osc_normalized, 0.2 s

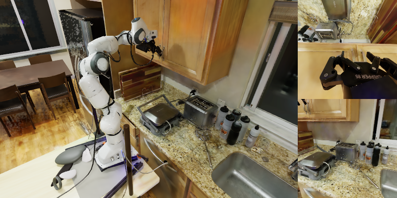R 567 249 606, 58 0 -82, 2 100 1, 84. Camera -319 -803 1060, 51 67 -55, 80 -60 0

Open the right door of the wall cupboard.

[-0.001, 0.004, -0.001, 0.000, 0.000, 0.000, -1.00]
